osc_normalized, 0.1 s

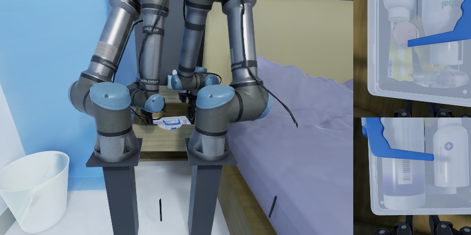R 399 -159 -83, -5 13 -99, 98 18 -3, 23. L 362 77 -88, 29 -6 -95, -94 -19 -28, 24. Camera -563 -1 375, 91 -7 -40, -6 -100 3

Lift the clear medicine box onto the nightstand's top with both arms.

[-0.001, 0.005, 0.008, 0.000, 0.000, 0.000, 0.45, 0.002, -0.006, 0.008, 0.000, 0.000, 0.000, 0.46]
